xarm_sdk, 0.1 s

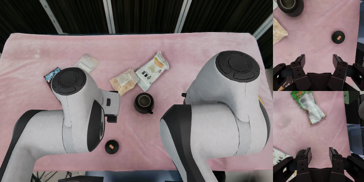R 306 -162 274, -1 0 -100, -99 13 1, 40. L 302 135 201, 2 -1 -100, -100 -3 -1, 61. Camera 149 -5 861, 37 2 -93, 6 -100 0
right.set_servo_cartesian([305.6, -161.9, 273.7, 179.5, -0.3, -97.4])
right.set_gripper_position(398)
left.set_servo_cartesian([301.7, 134.8, 200.7, -179.2, -0.6, -88.2])
left.set_gripper_position(610)

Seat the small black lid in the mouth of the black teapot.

right.set_servo_cartesian([289.8, -119.6, 251.7, 180.1, -0.2, -101.9])
right.set_gripper_position(397)
left.set_servo_cartesian([310.1, 177.1, 229.7, -179.2, 0.5, -88.2])
left.set_gripper_position(846)
